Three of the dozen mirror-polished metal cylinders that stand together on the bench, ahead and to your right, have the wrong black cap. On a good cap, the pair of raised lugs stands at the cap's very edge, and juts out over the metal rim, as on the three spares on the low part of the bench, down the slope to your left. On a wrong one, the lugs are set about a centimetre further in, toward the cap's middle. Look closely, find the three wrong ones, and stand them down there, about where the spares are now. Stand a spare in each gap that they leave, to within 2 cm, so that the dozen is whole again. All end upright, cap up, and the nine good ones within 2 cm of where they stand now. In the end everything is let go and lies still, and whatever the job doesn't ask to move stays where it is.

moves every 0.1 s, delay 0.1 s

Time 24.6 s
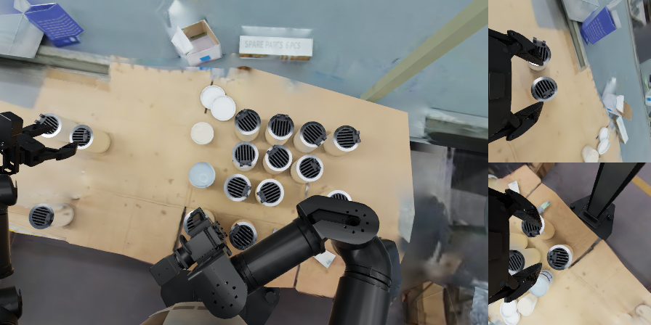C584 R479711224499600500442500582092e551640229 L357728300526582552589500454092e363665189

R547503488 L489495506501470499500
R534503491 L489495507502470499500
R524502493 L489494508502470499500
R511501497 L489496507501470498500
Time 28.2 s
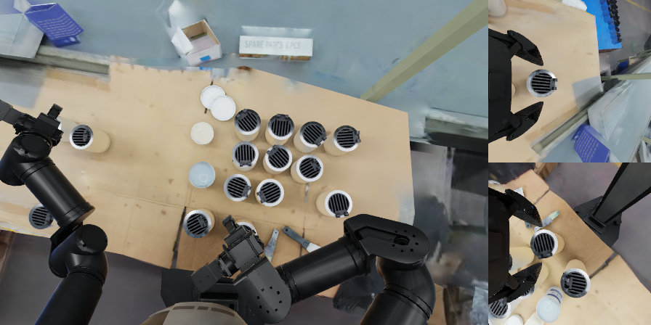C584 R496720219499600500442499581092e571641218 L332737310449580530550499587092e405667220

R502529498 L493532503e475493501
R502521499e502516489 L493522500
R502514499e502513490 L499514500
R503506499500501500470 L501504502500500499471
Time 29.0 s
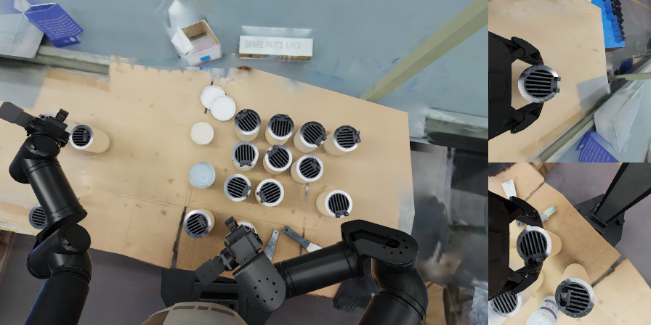C584 R496730218499600500442500581082e571648214 L330748310449581530550500586083e397665221

R501500501501500500481 L500499500500500500481
hold
hold
hold
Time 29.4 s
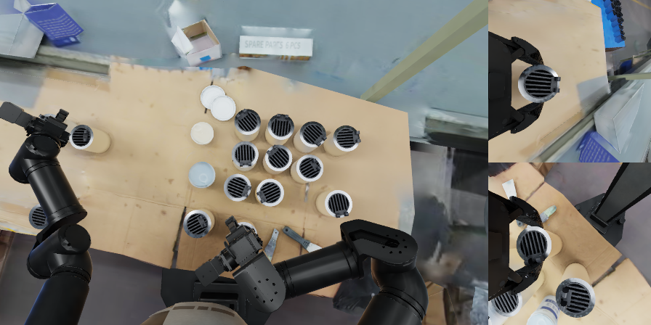C584 R497730218500600500442500581082e571647214 L330748310449581530550500586083e397665221

hold
R500494501 L500489501
R500487501 L500479501
R499474501 L498458502501502500490
R499465501 L498444502501505500490
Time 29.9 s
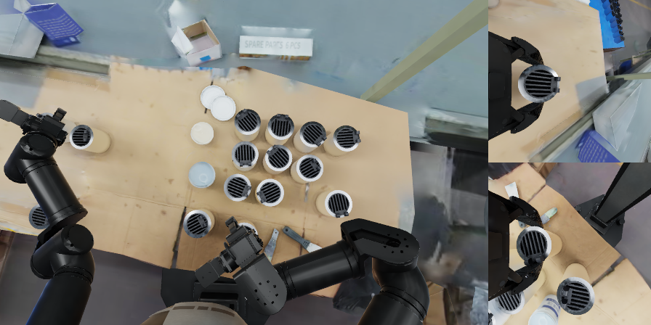C584 R497726218500600500442500582082e571645215 L331743310450582529551501586083e398666220

R498454503 L497431503502512501490
R498447504 L499428503502519501490e479501492
R498445505 L509436497502525502490e471506483
R499446506 L515445488501528503490
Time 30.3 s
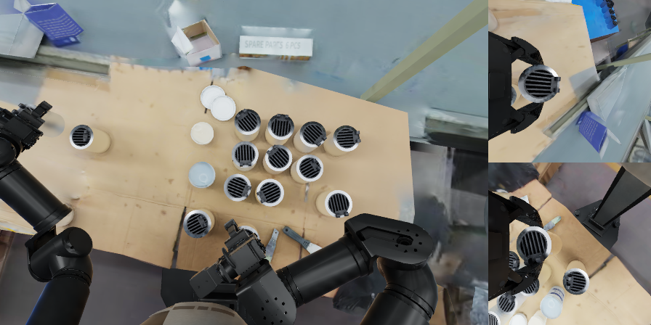C584 R497709218500600499442501582082e571637220 L334718310459582540568499573083e395667217

R508454511 L531466480500531502490
R515460516 L537478477501531503490
R529472522501500501490 L545491468499534503490e435496439
R536479528e549479455 L552496463498537503490e439488441
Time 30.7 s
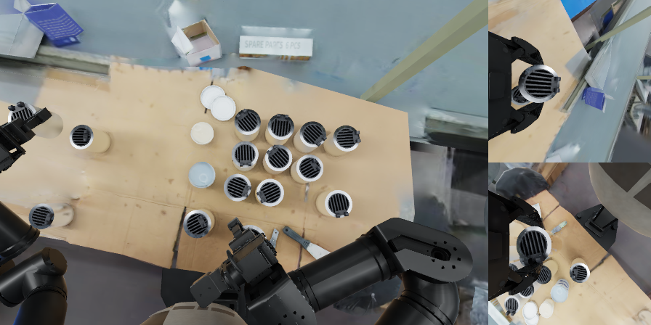C584 R502692221500600499440501580082e577628217 L347705306478580556591497541083e378668204

R544489531501501501490e547476449 L548499464497535504490e446478449
R546491535 L546498469498532503490
R548495534501501500490 L545497472499531503490
R548496533 L545497472500532502490
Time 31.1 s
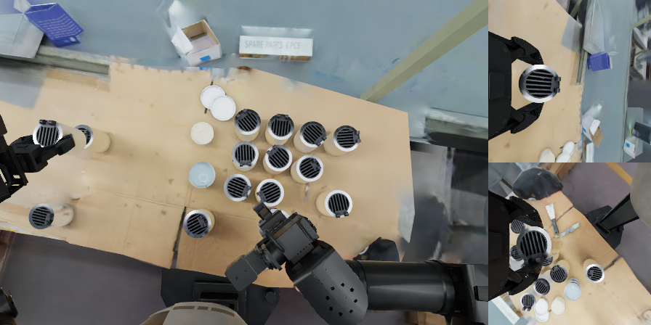C584 R516688230499600500438500578082e593621200 L365703294502581559600498499083e359662187

R548496533 L546497471500532502490e463449474
R548496533501501500490 L545498470499532503490e470450483
R548496532 L546499470499532503490
R549496532501501499490 L547498471499531501490
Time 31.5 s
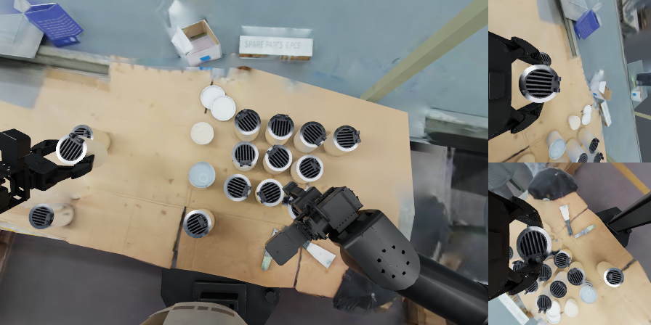C584 R536687243499600500436500577082e600617186 L387701282530580552587500450083e345643177

R549495532501500500490 L548497471499531501490
R548495531 L547498472499531501490
R549496532500501500490 L548497472499532501490
R548497532 L546497472500532501490
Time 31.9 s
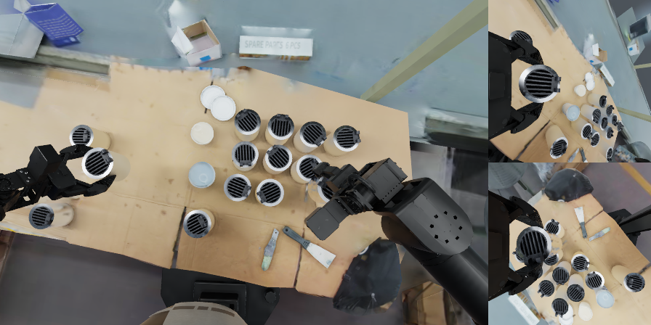C584 R555686255499600500434500575082e601615183 L408699271549580533556500417083e341631178

R544504529 L548496471500530501490e505512516
R540511526501500500490 L555495469500529500490
R529524519 L565492468500523498490
R520534512 L565491469500517499490
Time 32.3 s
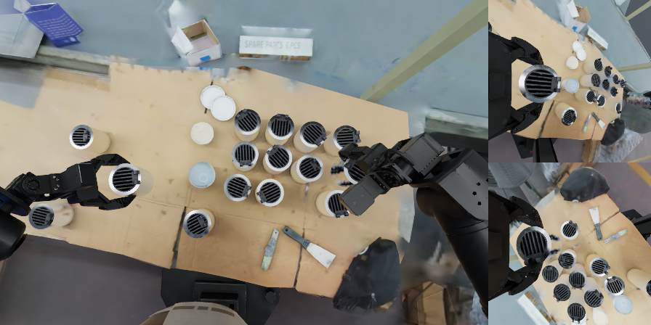C584 R571689266500600501433499575082e600617187 L427698259557582511519500402083e343634186

R510545504 L567491467500510499490
R505551500 L567490467501505498490
R501554497e495522506 L567490466501503498490
R501555497e493524507 L567491466
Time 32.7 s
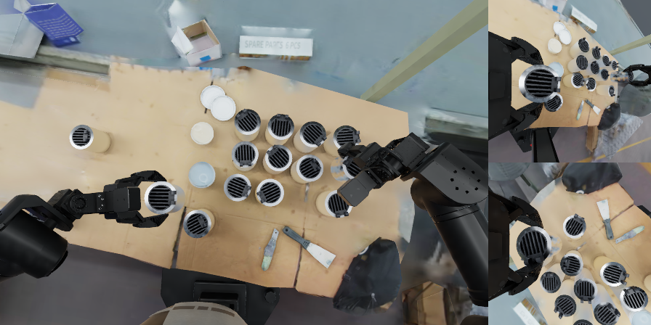C584 R575707268500600501434499575082e598621190 L451696246557582505508500400083e354648197

R500549498 L568491465500502498490
R501542498 L568492464
R501531499 L566495468e555493558
R501522498 L575495463e568495558
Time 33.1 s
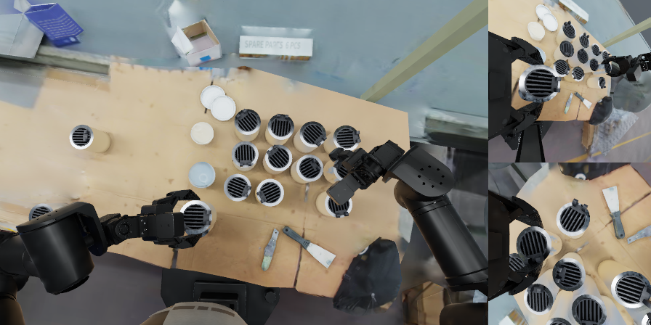C584 R575726268500600501434499575082e595628193 L473694235559580504508500400083e370658210

R501513499 L578506457e570500548
R501508499 L578516455e569505537
R501504500500500500514 L558541463499502502490e550516513
R501502501500500500511 L534561472498503503490e522520493
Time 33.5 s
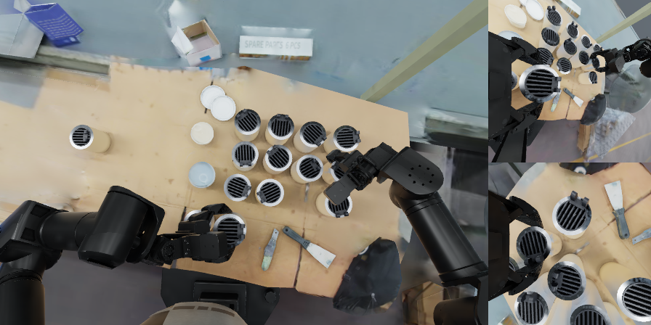C584 R575730267500600500434500575082e594630194 L492695227561579506509501400083e385658222

R501502500500500500509 L509568484498502503490
R501501499500501500505 L500564491
L496552494
L495539492
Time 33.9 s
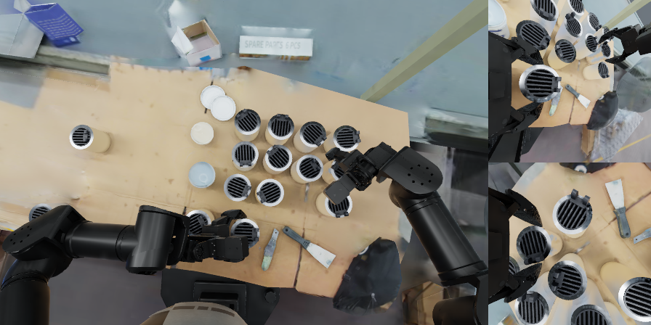C584 R575731268500600501434499575092e594630194 L502722222559581505506501400083e388664218

R502501499 L499521496
R502500499 L498512498
L500505499499500500514
L500503499499499500511
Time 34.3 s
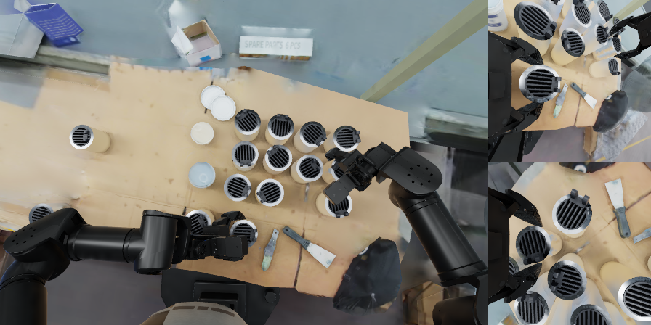C584 R574731268500600501434499575092e594630194 L501729220558581504506501400083e386665216

L500502500500499500509
L499502500500500500505
hold
L499502499
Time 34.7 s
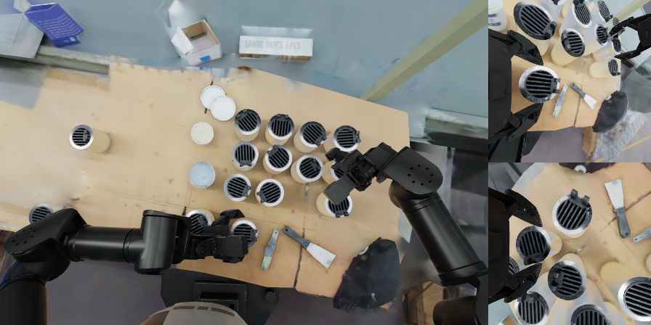C584 R575731268500600501434499575092e594630194 L501730220559581504506501400092e386665216

L498502499
L499502499
L499502500
L499502500
L499502500
L499502500
L499502500
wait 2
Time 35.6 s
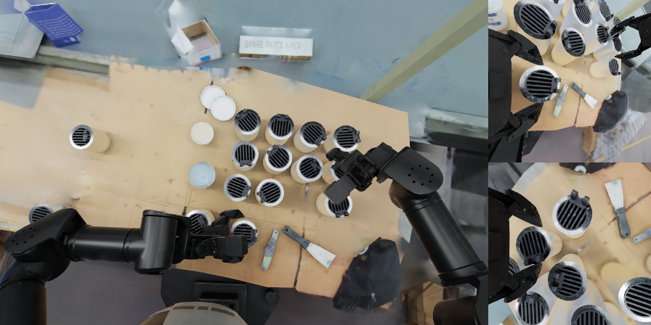C584 R575731268500600500434499575092e594630194 L501730220559581504506500400092e386665216

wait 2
R500493500 L497490499
R500485500 L494481499
R499470502 L491464502
R498460503 L488454503
R493463504 L483457507501501501500
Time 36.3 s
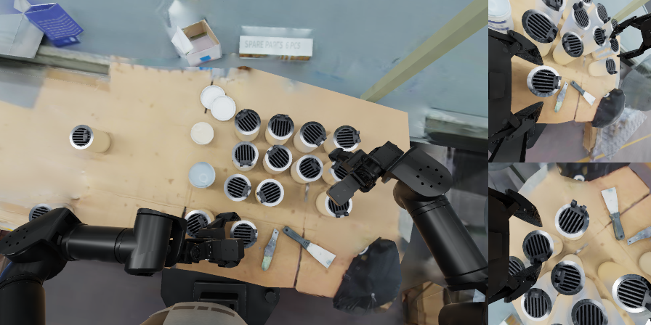C584 R575723267500600499434500575092e596628192 L498721218558582502506499400092e385663217

R488471504501502500500 L477467509501502503500
R470482504500507500500 L458482515502504508500e476465516
R455489505501510500500 L443492518501507510500e464452514
R444497503501509501500 L436502521502507512500
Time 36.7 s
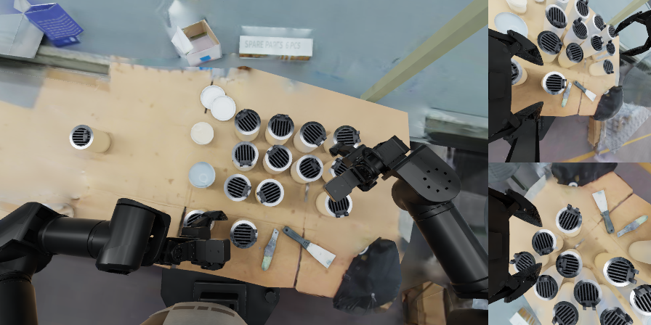C584 R569713268501600500442501581092e596626192 L485711221552585499500499400092e379655221

R444502502500509501500 L437506518502506511500
R458503501499505501500e490517513 L453506510501504507500
R469503500e491515509 L466504507501502504500
R486502501 L484502501e487485495
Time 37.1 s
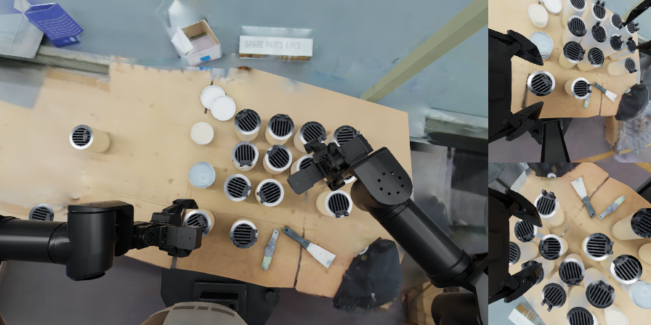C584 R551713269500600500451500587092e593630197 L464712228541591497492500400092e366640220

R492501500 L493501500e495491499
R497499501
R498500500
R498500501
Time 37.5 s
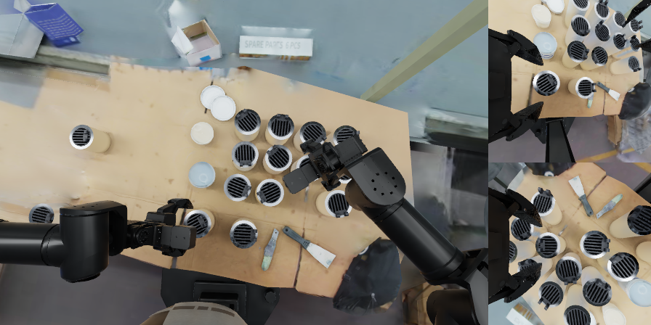C584 R549714269500600499451500587092e592631197 L462713228540591497492500400092e363637219

R497500501
R498500501
R498500501
R498500501
R498500501
R498500501
R498500500
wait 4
R499508500 L503509500
R499517500 L507518501
R500526499 L508528499
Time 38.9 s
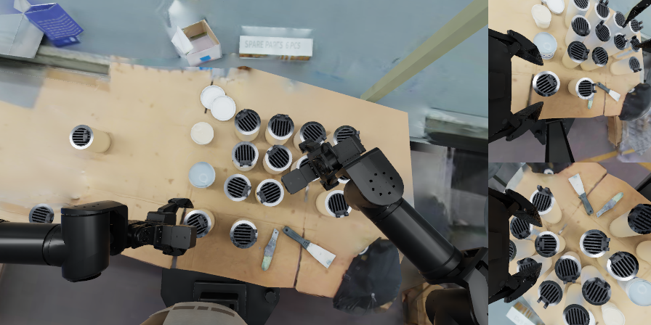C584 R548715270499600501450499587092e592632198 L462714228541591497492501400092e363638219

R501531498 L507532497
R501531497 L505533496
R501529497 L505531495
R501520498 L504522496
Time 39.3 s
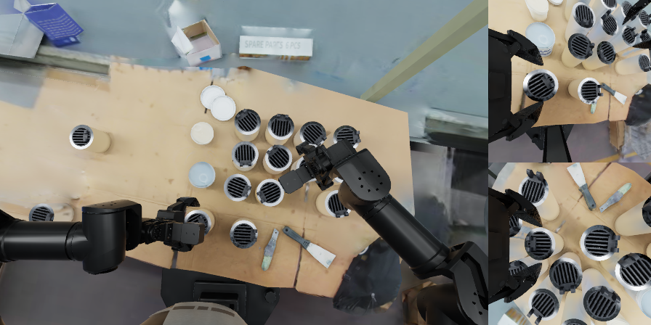C584 R548726270499600501450499587092e590636199 L465726229541591498492501400092e366642219

R501513498 L502514496
R501506499500501500470 L501506499499500500470
R501502499500501500470 L500502499499500500470
R500500499500500500475 L501500500500500500475
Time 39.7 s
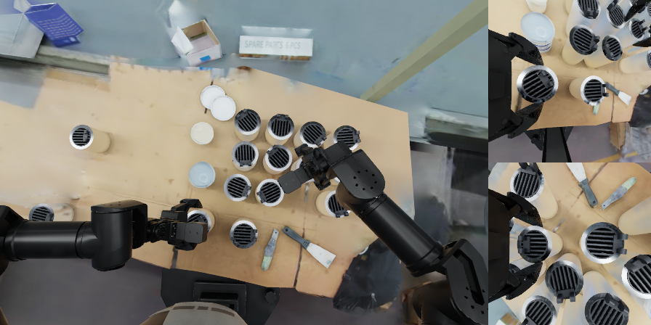C584 R548731270499600500451499587085e589637199 L465731228540591497492500400085e367644219

R500500499500500500480 L501500500500500500483
R501500499500500500480 L501500500500500500482
R501500499500500500480 L501500500500500500482
hold
R501493500 L501490500
R501485500 L501480500
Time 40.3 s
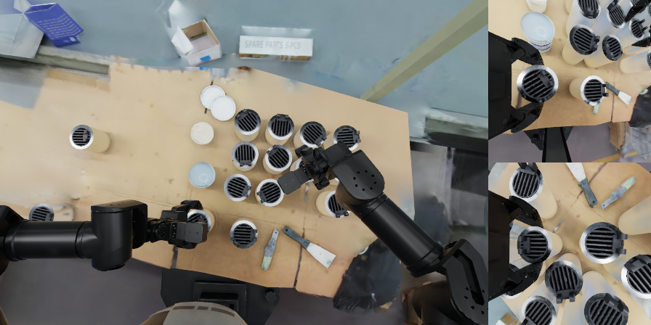C584 R548731270499600500451499587083e589637199 L465731228540591497492500400081e367644219

R501469501 L496472507
R501456504 L489469514
R501446505 L468475525
R501441505 L455479533
